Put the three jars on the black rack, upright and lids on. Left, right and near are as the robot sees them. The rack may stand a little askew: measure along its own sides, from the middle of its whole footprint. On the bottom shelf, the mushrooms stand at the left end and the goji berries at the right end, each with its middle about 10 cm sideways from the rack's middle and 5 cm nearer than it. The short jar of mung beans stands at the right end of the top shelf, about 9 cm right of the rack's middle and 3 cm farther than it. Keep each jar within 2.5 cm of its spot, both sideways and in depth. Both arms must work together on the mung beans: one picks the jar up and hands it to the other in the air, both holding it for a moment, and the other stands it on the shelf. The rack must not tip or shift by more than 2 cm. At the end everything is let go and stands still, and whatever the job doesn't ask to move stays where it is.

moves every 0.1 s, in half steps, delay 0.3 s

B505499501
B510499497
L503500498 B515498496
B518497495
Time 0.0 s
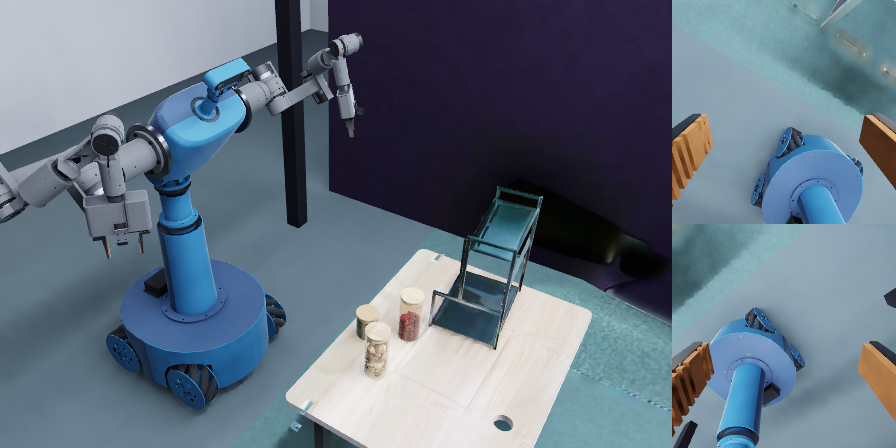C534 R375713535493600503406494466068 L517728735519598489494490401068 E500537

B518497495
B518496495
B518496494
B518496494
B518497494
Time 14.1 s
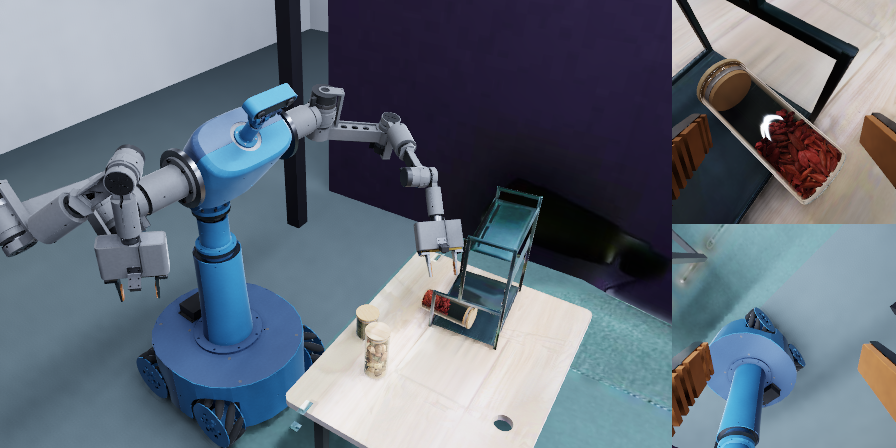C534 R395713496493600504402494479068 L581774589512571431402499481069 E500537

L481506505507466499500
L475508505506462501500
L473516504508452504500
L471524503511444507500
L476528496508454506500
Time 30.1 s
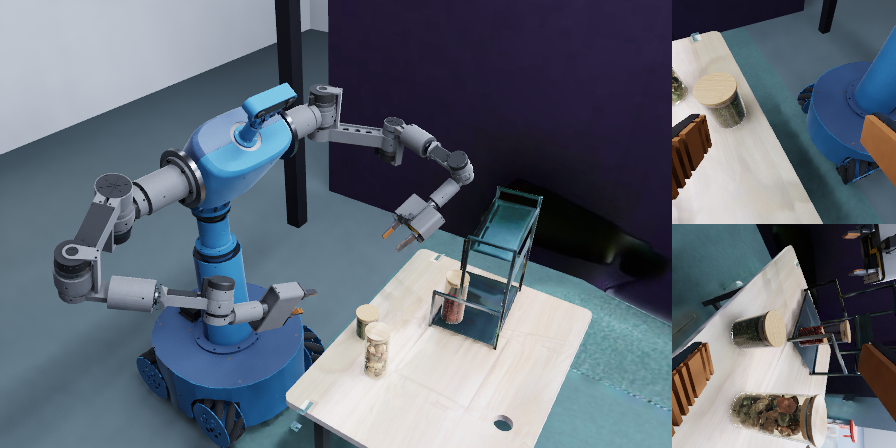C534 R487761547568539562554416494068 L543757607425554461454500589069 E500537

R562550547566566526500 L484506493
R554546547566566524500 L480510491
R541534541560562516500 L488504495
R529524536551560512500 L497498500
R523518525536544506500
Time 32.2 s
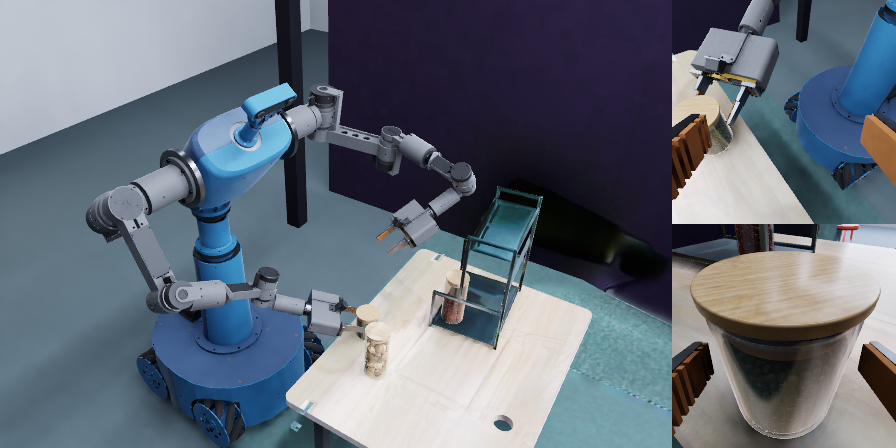C534 R523798566595530503503500400068 L538758605419550469465501594069 E500537

R510516502
R504506502
R501500502
hold
hold
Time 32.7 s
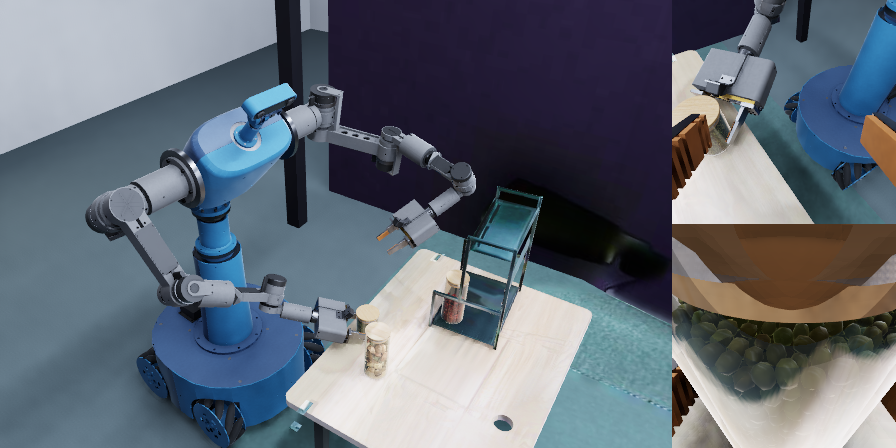C534 R527805566595530503504500400068 L538758605419550469465501594069 E500537

hold
R500500500498502501488
R500500500498502501488
R500500500500500500493
R500500500500500500492
R500500500500500500492
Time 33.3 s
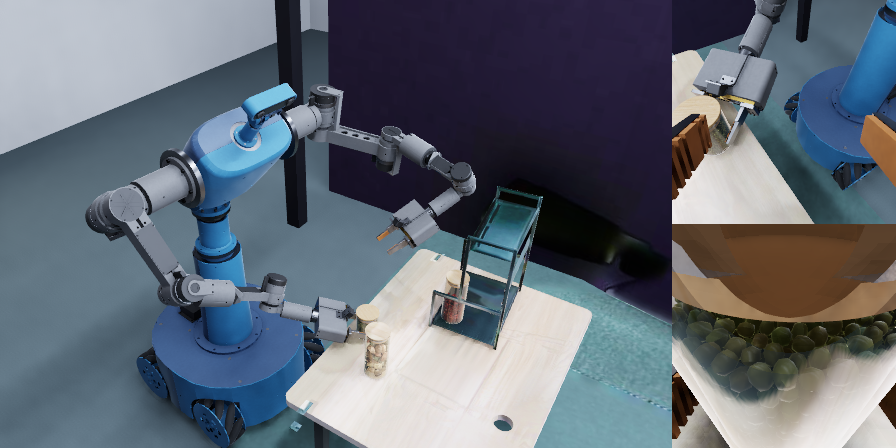C534 R527805567595530503503499400065 L538758605419550469465501594069 E500537

R500490500
R500480500
R501464517500498500490
R501450533500496500490
R503442560500490500490
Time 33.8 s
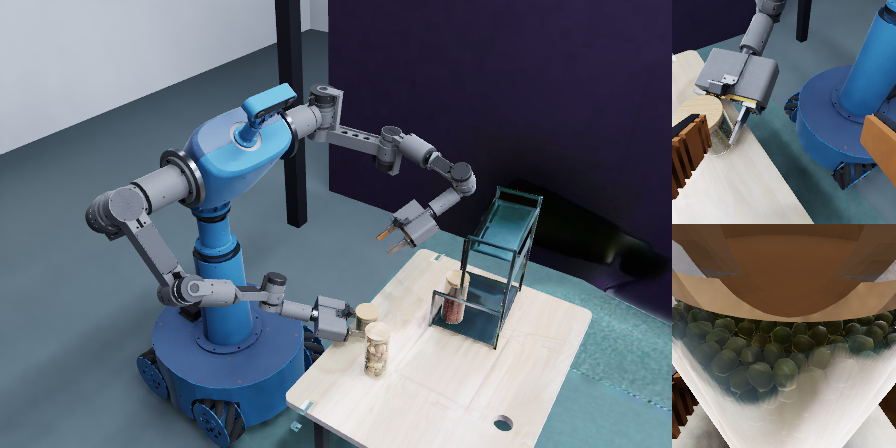C534 R527803568595531504504500400065 L538758605419550469465501594069 E500537

R506436583500486500490
R509432593503484500490
R510432595503484500490
R510436585500484500490
R510440575500486500490
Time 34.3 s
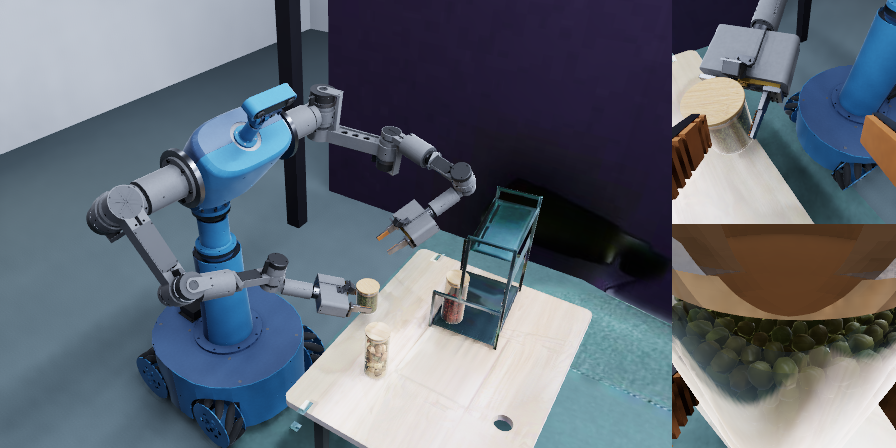C534 R527789582594531511512499401065 L538758605419550469465501594069 E500537

R508460551503490500490
R504476533503494500490
R501488514
R501496504
hold
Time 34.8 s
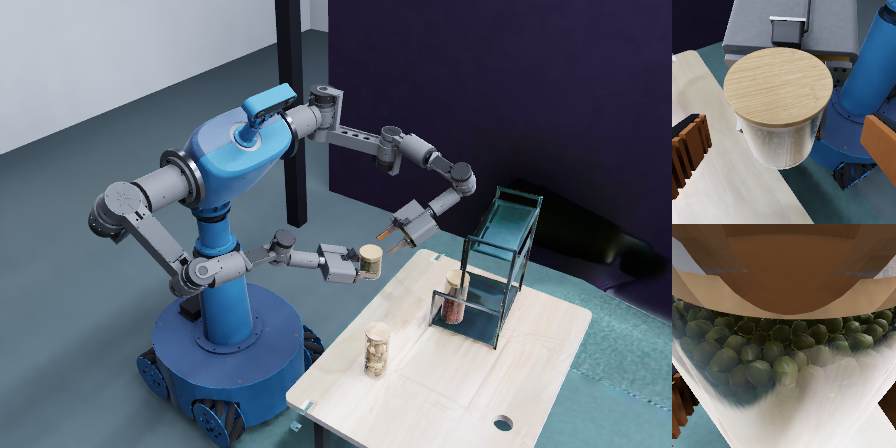C534 R530775601592532523524500403065 L538758605419550469465501594069 E500537

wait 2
L493510495
L487518490502498499500
L474524487
L464526488
L467524488
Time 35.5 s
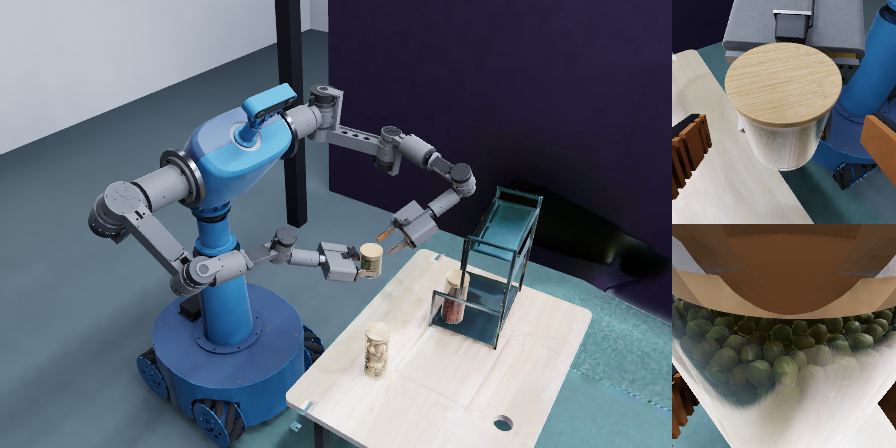C534 R530775602592532523524500403065 L537759604419550469464500593069 E500537

L473520489
L478514492
L485510494
L493506498
hold
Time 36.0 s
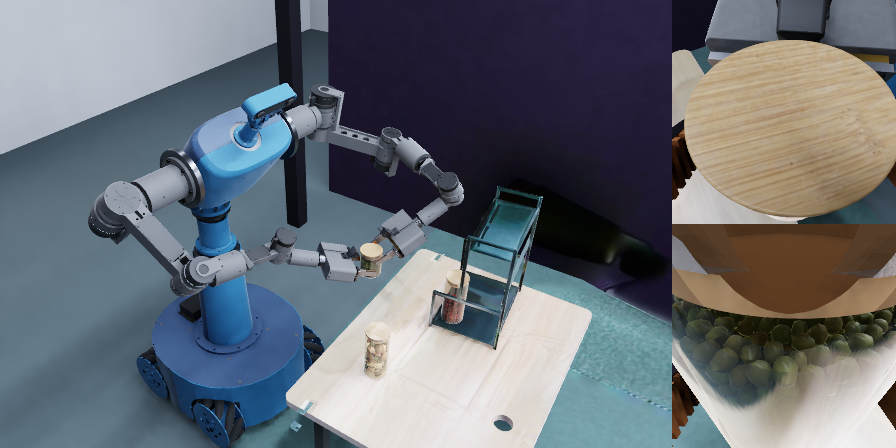C534 R530775602592532523524500403065 L528765601419550469464501593069 E500537

hold
hold
L500500500500500500488
L500500500500500500488
L500500500500500500492
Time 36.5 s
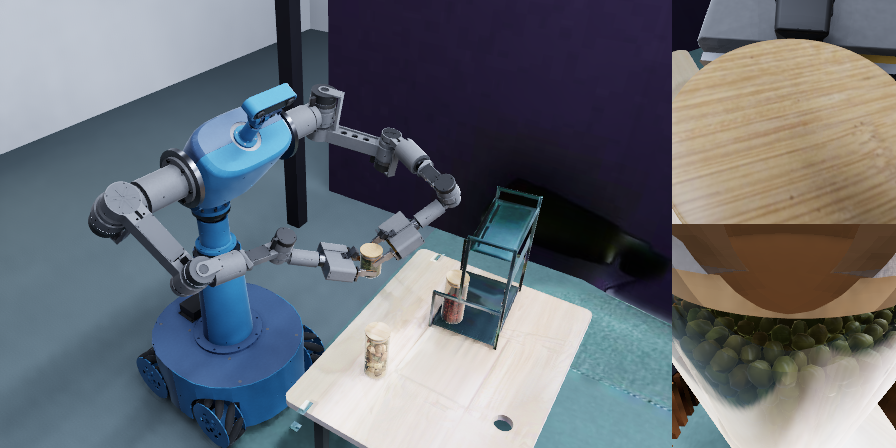C534 R530775602592532523524500403065 L527766600419550469464501593069 E500537

L500500500500500500492
L500500500500500500492
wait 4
R500500500499500498514
hold
hold
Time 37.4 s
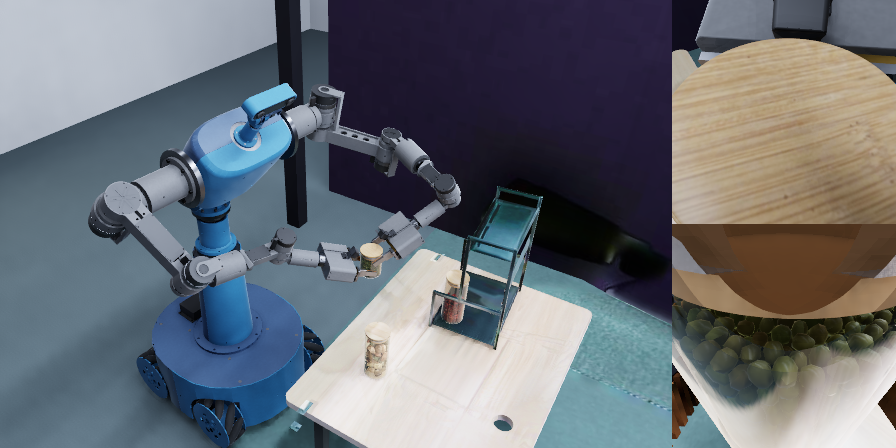C534 R530775602592532523524500403065 L527766600419550469464500593066 E500537

hold
hold
hold
R490496498
R481492495
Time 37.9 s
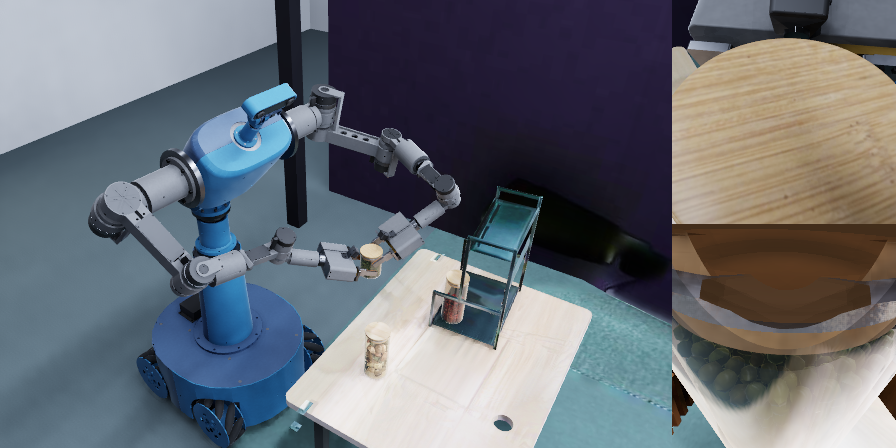C534 R530774602592531523525499403069 L527767601419550469464500593066 E500537

R472492492
R470492491
R456492487
R442492486500498503500
R427512480 L515492496500494500490
R414530477500496503500 L529486494500490500490
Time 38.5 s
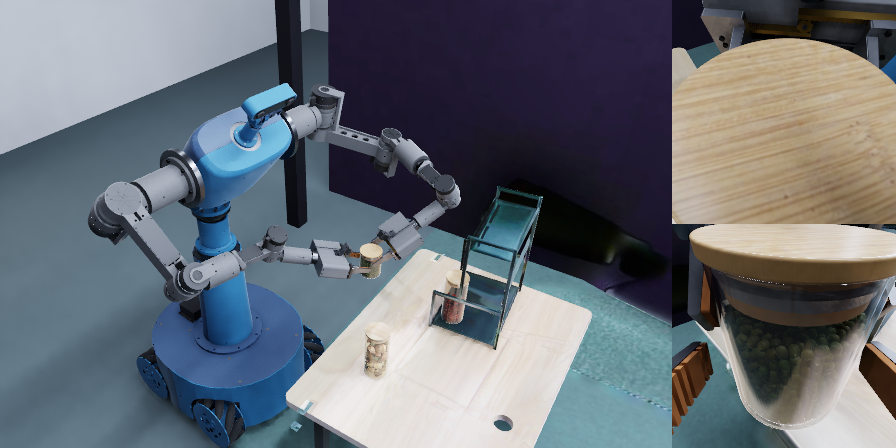C534 R522771601592530524526499403069 L527767601419550469464500593066 E500537

R434528482 L558468489500478500490
R461520488498500504500 L581448483500466500490
R483508496 L588428482499460498490
R496502498 L588414482500458500490
L584404480500456500490
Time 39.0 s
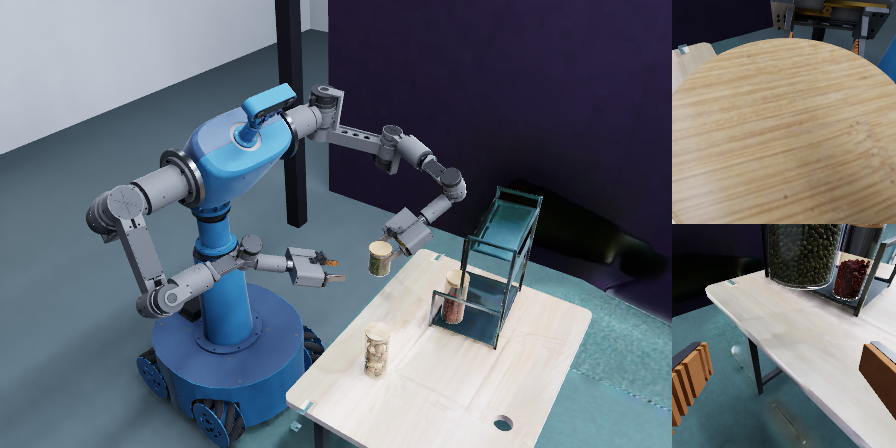C534 R505775596591533526528498404069 L539760598425550456449499586066 E500537

L577400478499456498490
L577398478497454497490
L576398476499452498490
L581402472499448498490
L584406467499446498490
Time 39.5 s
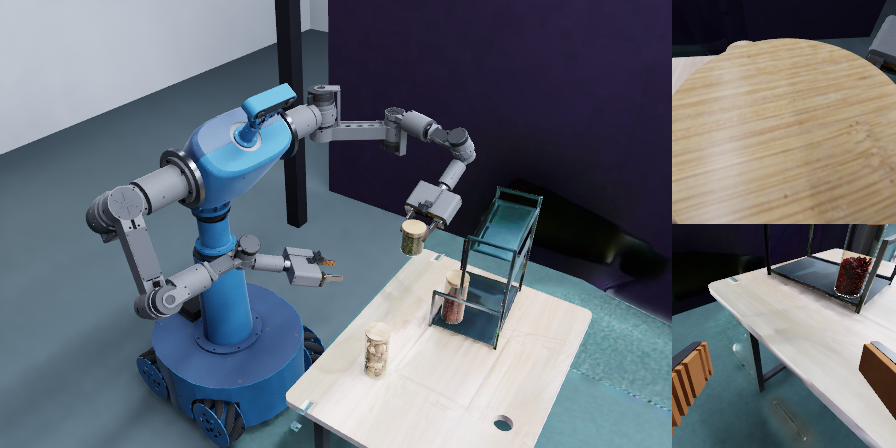C534 R504775597591533526528499404069 L561735591451551429418499557066 E500537

L596426463497444497490
L606444459497442497490
L606470462500446497490
L600492462500452497490
L570502471500470497490
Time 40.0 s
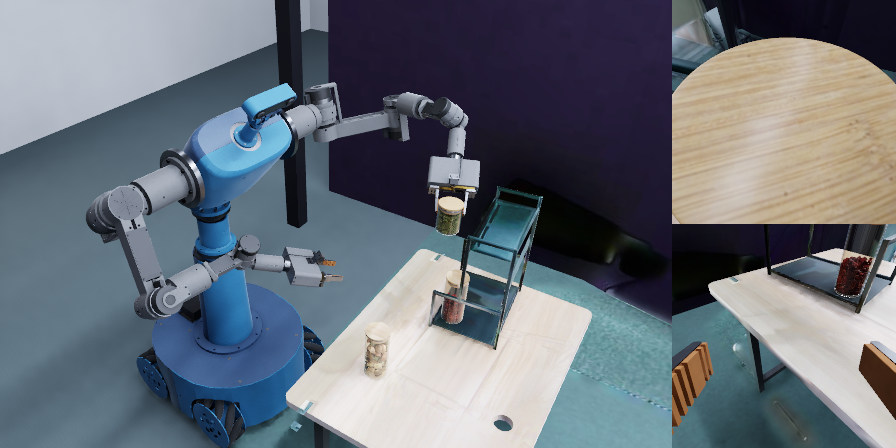C534 R504775597591533526528499404069 L583714583489550414401498512066 E500537

L539506484500484497490
L518504493500492500490
L503500497
hold
hold
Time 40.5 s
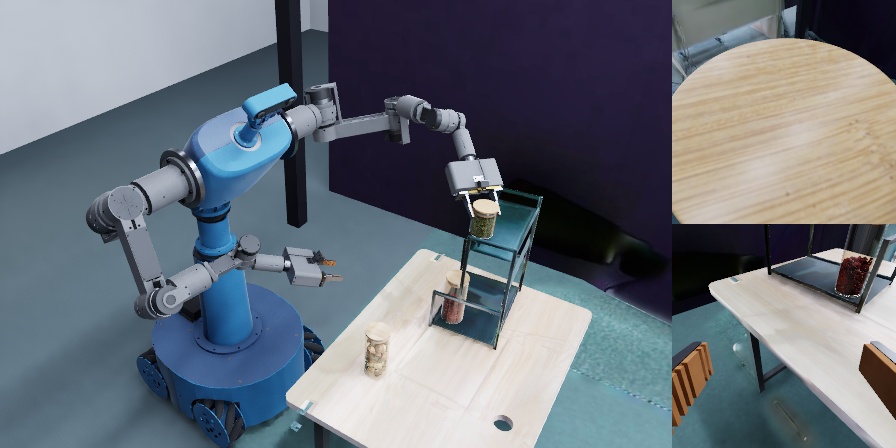C534 R504775597591533526528499404069 L602713576517550415402499480066 E500537

hold
L509500495
L518500488500500497490
L525500477
L533500471
L524508475
L514514483
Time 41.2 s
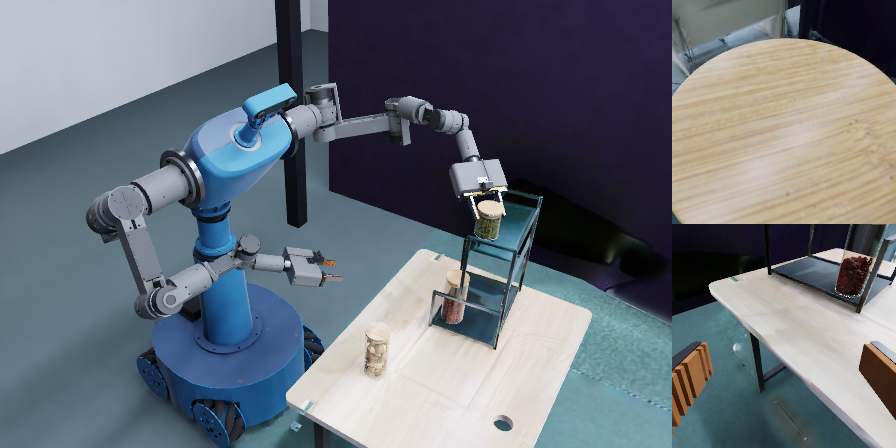C534 R504775597591533526528499404069 L606713574518550415402501479066 E500537

L505518491
L500520497
L500516500
L500510500
L500504500
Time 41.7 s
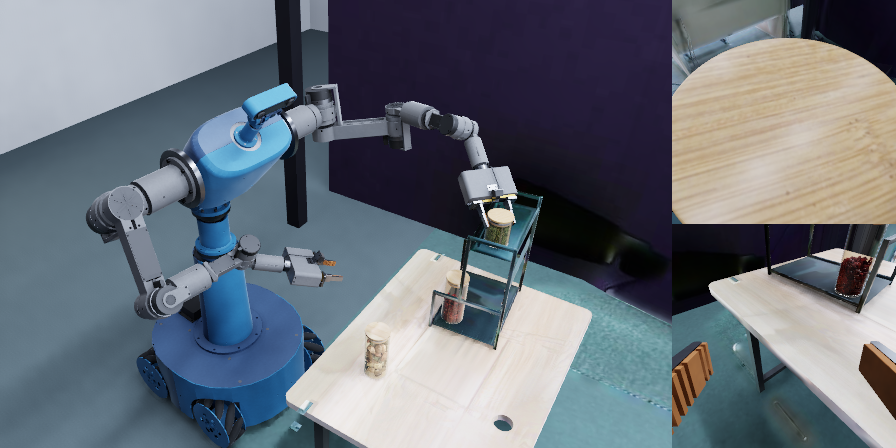C534 R504775597591533526528499404069 L610717569518550415402501480066 E500537

hold
hold
hold
L500500500500500500514
hold
hold
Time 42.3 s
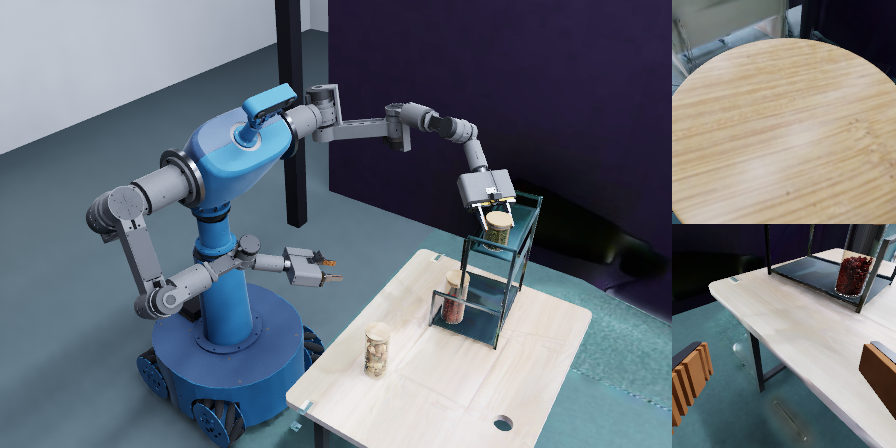C534 R504775597591533526528499404069 L610717569518550415402501480066 E500537

hold
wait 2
L499492511
L496486521498498501500
L496484529
L494482533
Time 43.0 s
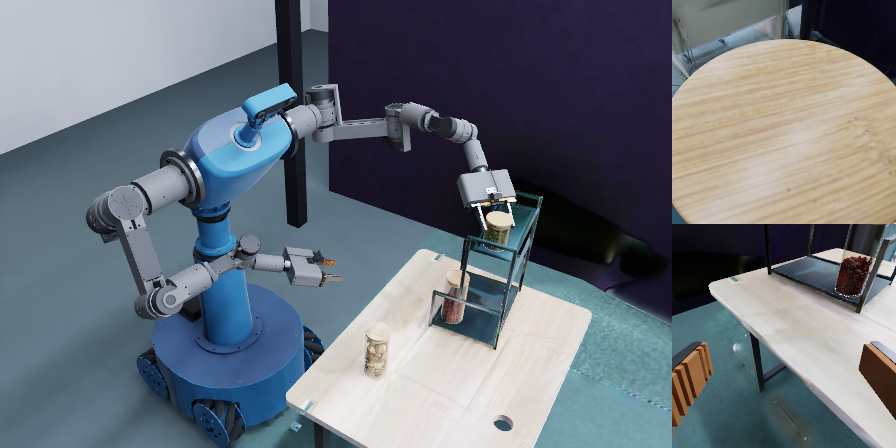C534 R504775597591533526528499404069 L610717569518550415402501480069 E500537

L485486541503500500500
L474492547504500502500
L448512548507498502500
L425528544510496502500
L401544522510498500500
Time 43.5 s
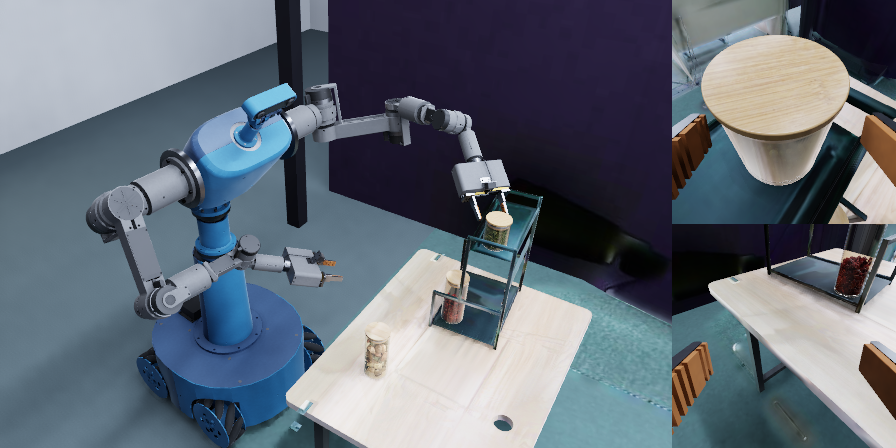C534 R504775597591533526528499404069 L606713578518550415402499479069 E500537

L385556499510498500500
L383560477507500499500
L387562460
L392564446503500497500
L393564438
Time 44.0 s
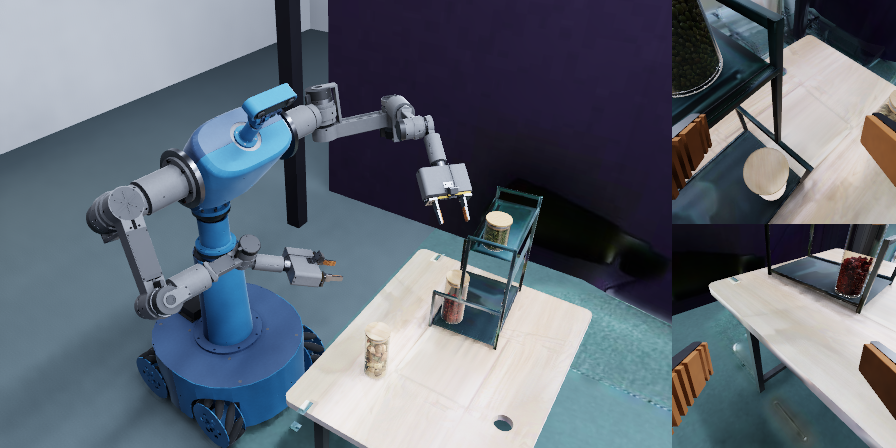C534 R504775597591533526528499404069 L581724583519558421403498476069 E500537

L395564431502500499500
L399566427
L401568423499500498500
L404568421
L409570420497500497500
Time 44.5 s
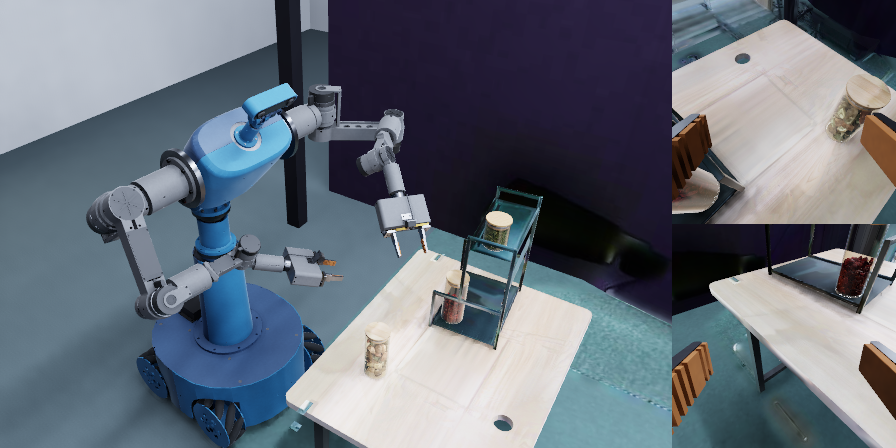C534 R505775597591533526528499404069 L550743566520559422403498474069 E500537

L414572420496498498500
L435562437497498500500
L456552453500498500500
L481538467
L498526476
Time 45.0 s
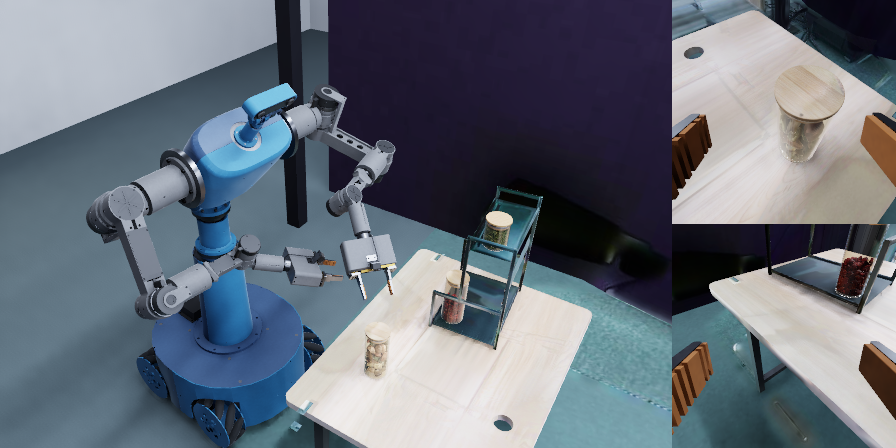C534 R504775597591533526528499404069 L528762546522557421404499472069 E500537

L501514489
L497502497
hold
hold
hold
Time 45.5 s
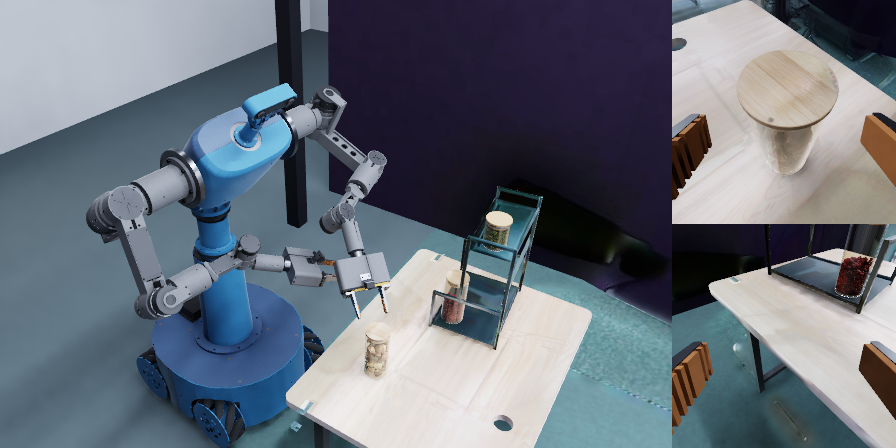C534 R504775597591533526528499404069 L527768540524557421404499471069 E500537

hold
L504514489
L508526478
L509538467
L510548458
L506542464
L506534469
L505526478
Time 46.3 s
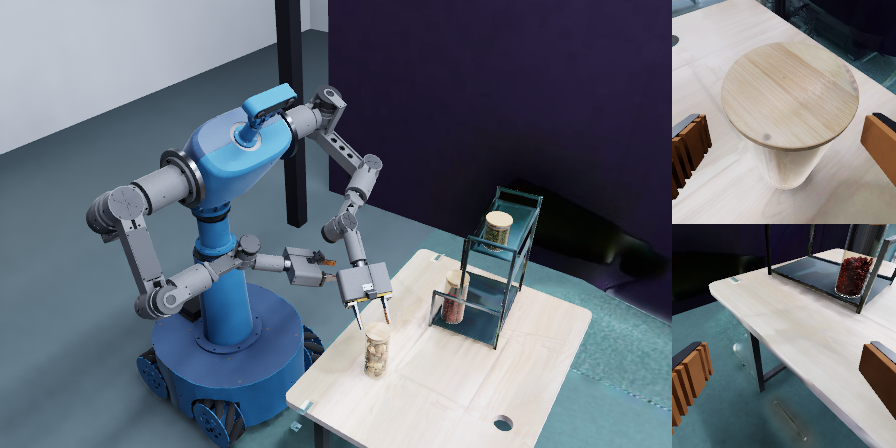C534 R504775597591533526528499404069 L529775535524557421404499471069 E500537

L503518485
L499508493
hold
hold
hold
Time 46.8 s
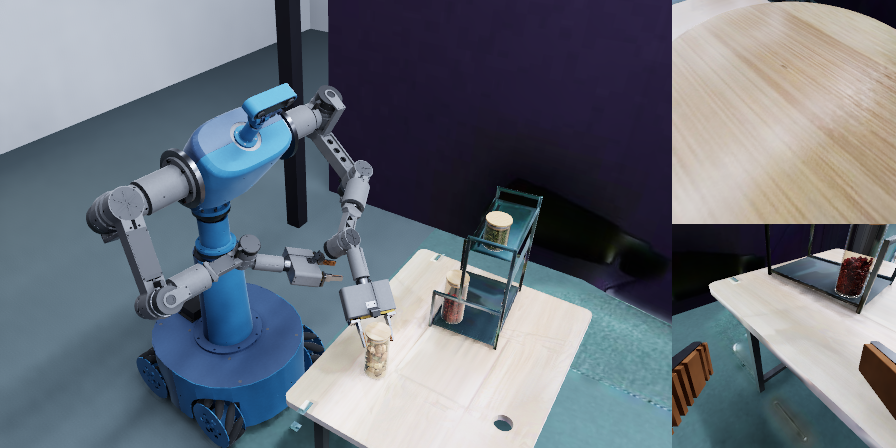C534 R504775597591533526528499404069 L531782528524557421404499471069 E500537

L500500500500500500488
L500500500500500500488
L500498500500500500492
L499500498500500500492
L502500499500500500492
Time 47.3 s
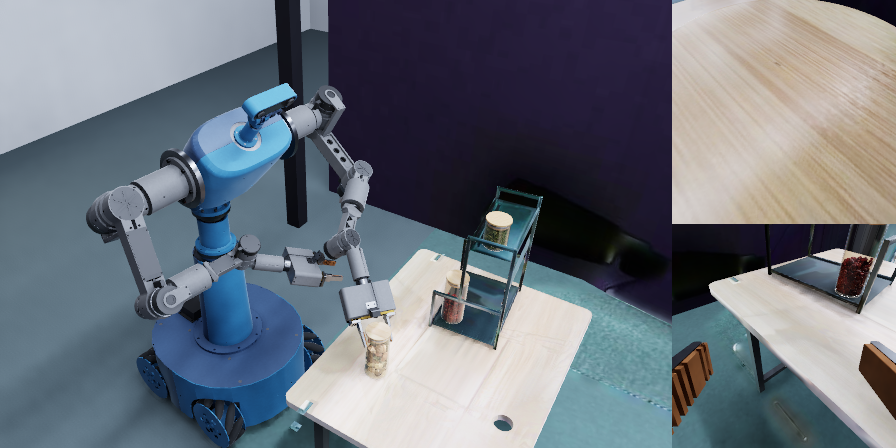C534 R504775597591533526528499404069 L531782528524557421404499471065 E500537

L501486502
L501474504502498499490
L517472530500492497490
L530472556500486500490
L549476582500476500490
L560478601502468499490
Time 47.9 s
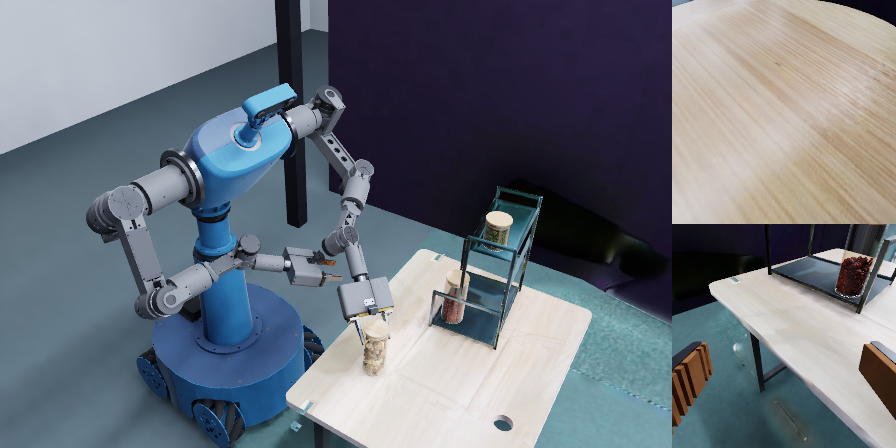C534 R504775597591533526528499404069 L530779530524557422405499470065 E500537

L563484609502464499490
L565488610500462497490
L565492610502458499490
L566494609500454500490
L568496608502450499490
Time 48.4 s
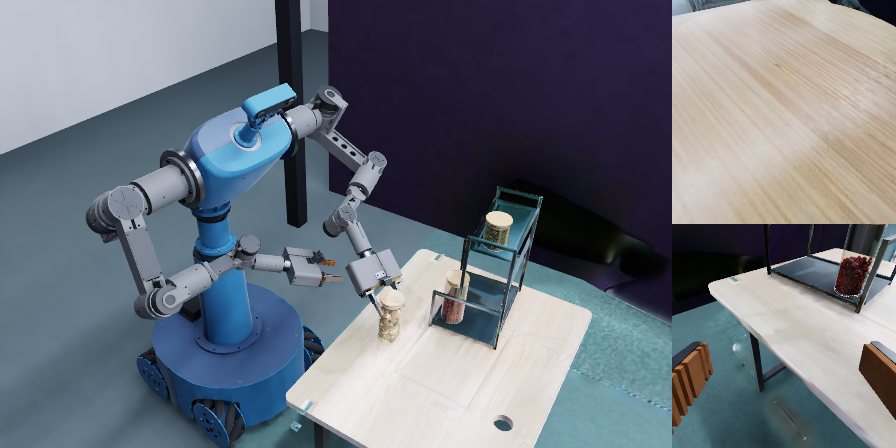C534 R504775597591533526528499404069 L543773554544557431416499445065 E500537

L569496603502448499490
L570498601500446500490
L572500601500444500490
L577502597502442499490
L582504593502440499490
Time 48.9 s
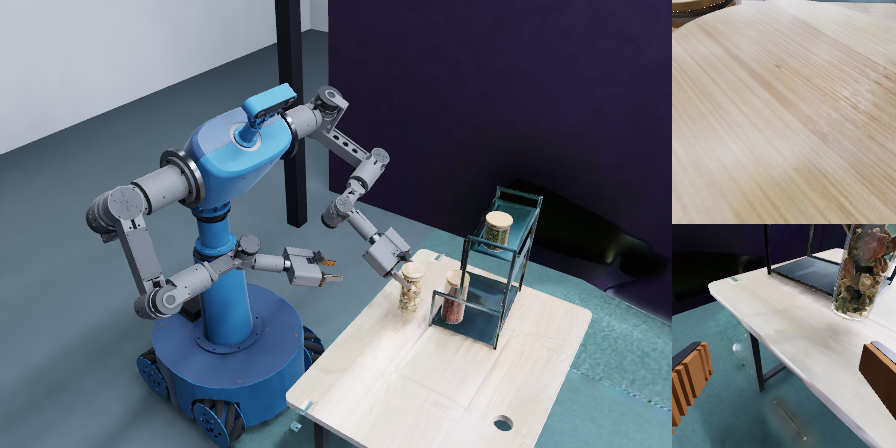C534 R504775597591533526528499404069 L561772583570558459450499413065 E500537

L587504587500440500490
L590506584500442500490
L584506571501448502490
L579506559501452502490
L554504538500468500490
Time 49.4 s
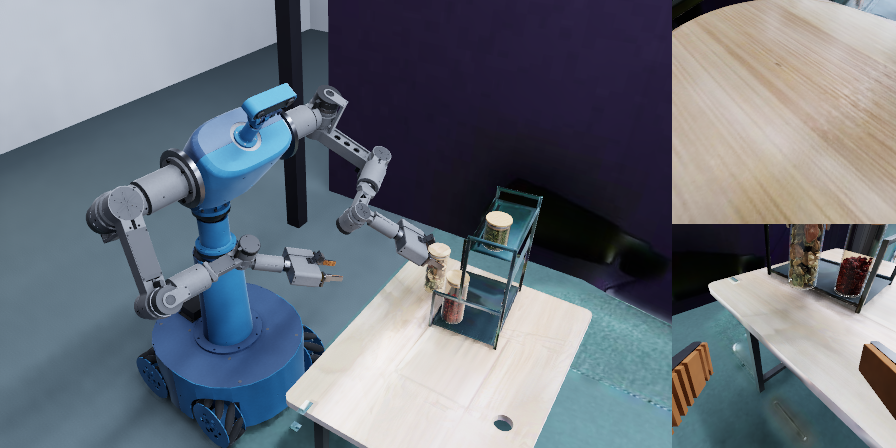C534 R504775597591533526528499404069 L588774612581558509512499401065 E500537

L532502520500484500490
L515502509500492500490
hold
hold
hold
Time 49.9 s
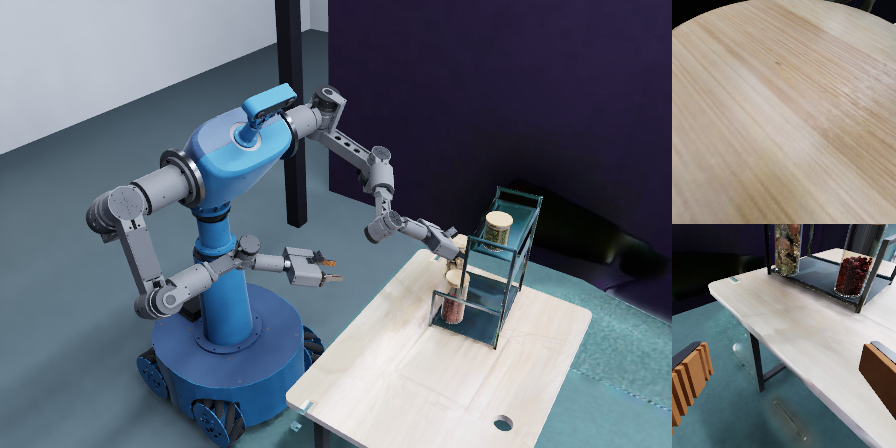C534 R504775597591533526528499404069 L601775622575558531538501407065 E500537

hold
L513498497
L526498494
L539500494
L549500493499502498490
L542504497
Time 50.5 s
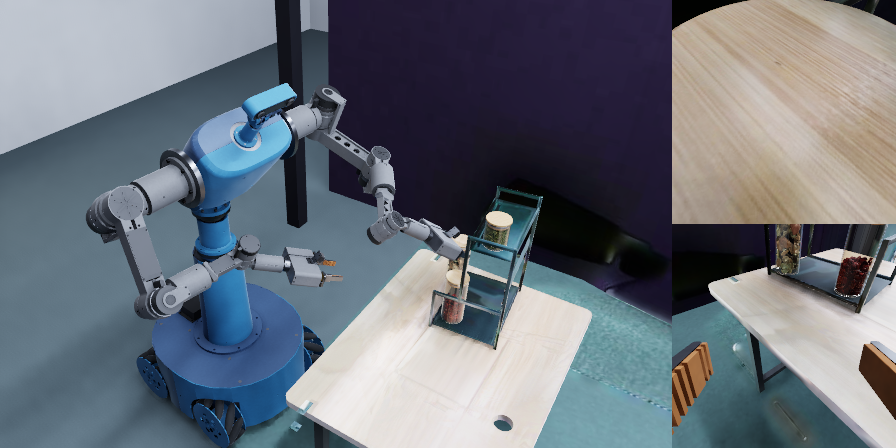C534 R504775597591533526528499404069 L603775622575558531538500407065 E500537

L533510502
L518516500
L506518501
L500516500
L500512500
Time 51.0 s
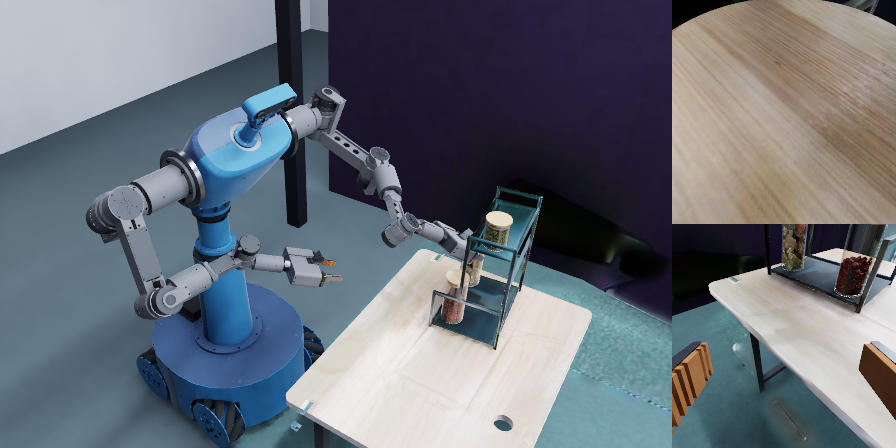C534 R504775597591533526528499404069 L613777621576558530537499407065 E500537

L500506500
hold
hold
hold
L502500499500500500514
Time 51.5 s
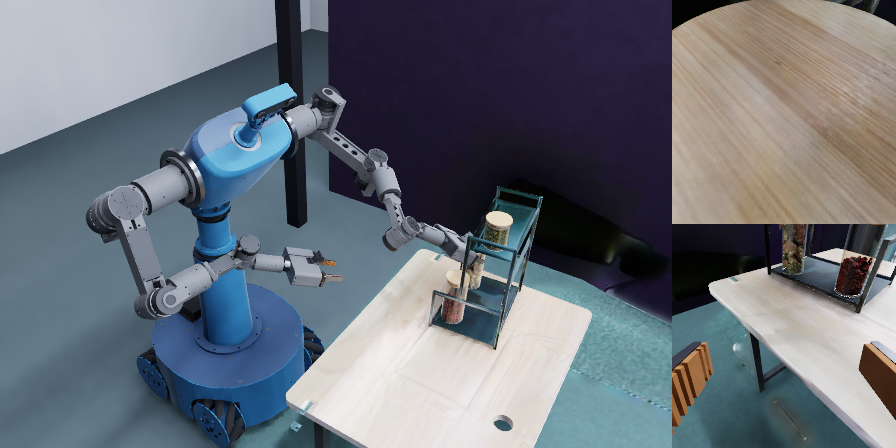C534 R504775597591533526528499404069 L614779621576558530537499407065 E500537

hold
hold
hold
hold
hold
L492494496
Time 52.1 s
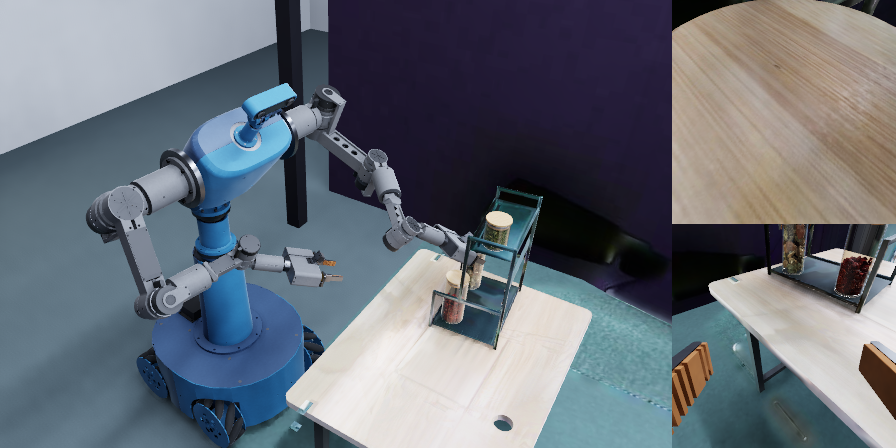C534 R504775597591533526528499404069 L614779621576558530537499407069 E500537

L484488493
L481484492
L477482491
L471476490
L468474490
L461468488
L452460485
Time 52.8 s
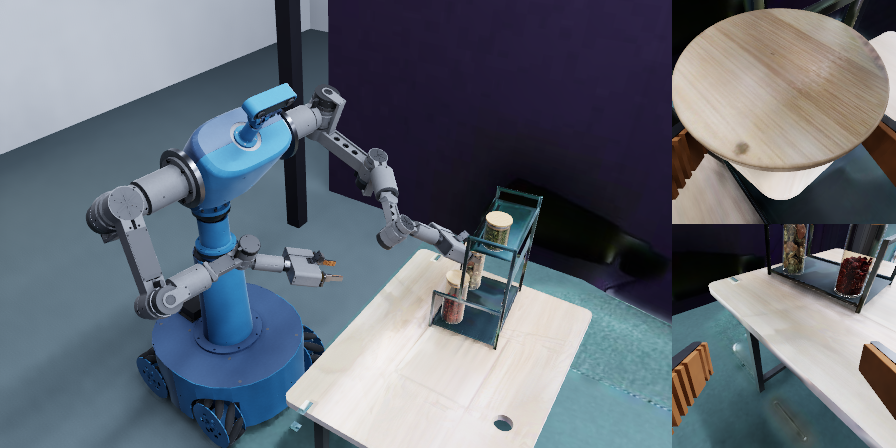C534 R504775597591533526528499404069 L608775618576558529536499407069 E500537

L462470485
L476486486
L488494492
hold
hold
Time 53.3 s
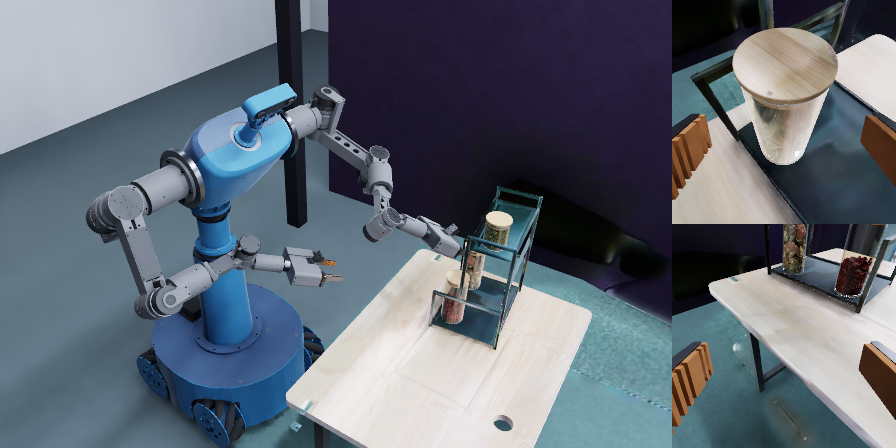C534 R504775597591533526528499404069 L598767615576557529536499407069 E500537

hold
hold
hold
hold
hold
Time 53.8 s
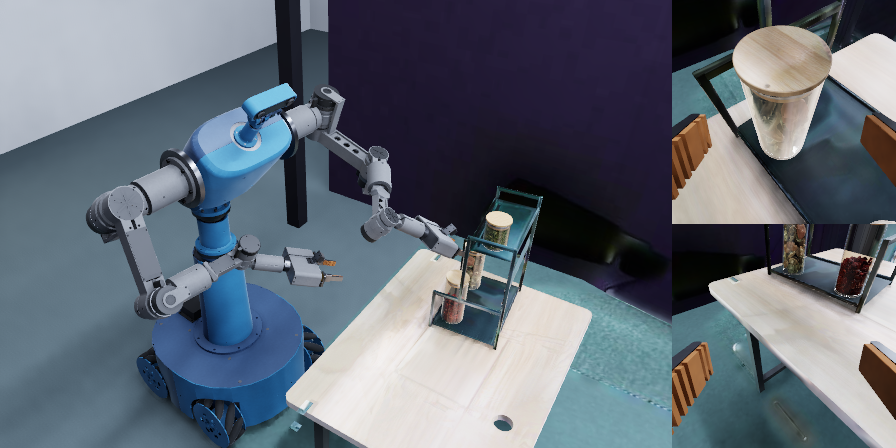C534 R504775597591533526528499404069 L598767614576558529536499407069 E500537

hold
hold
hold
hold
hold
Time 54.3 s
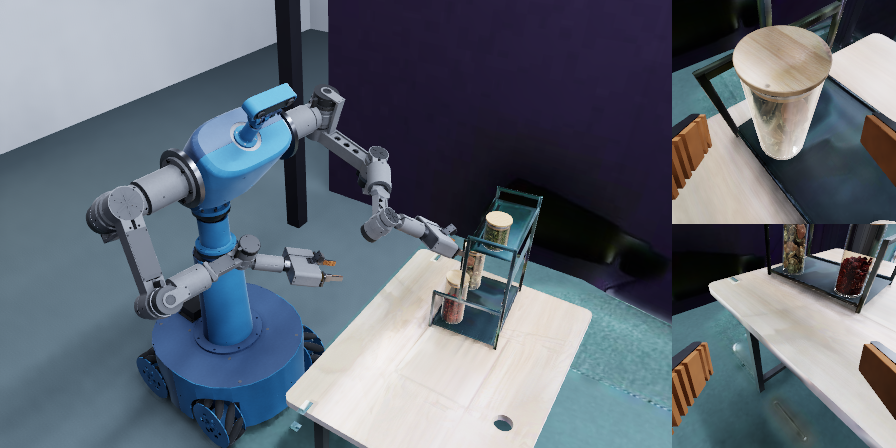C534 R504775597591533526528499404069 L598767614576558529536499407069 E500537

hold
hold
hold
hold
hold
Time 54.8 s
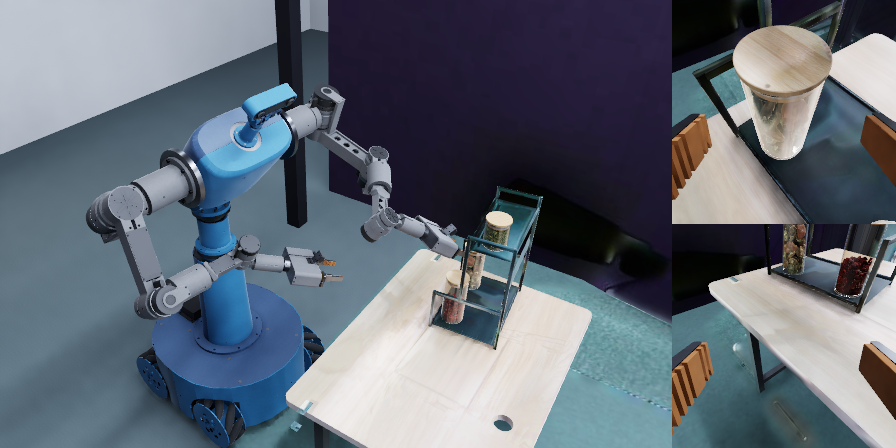C534 R504775597591533526528499404069 L598767614576558529536499407069 E500537

done
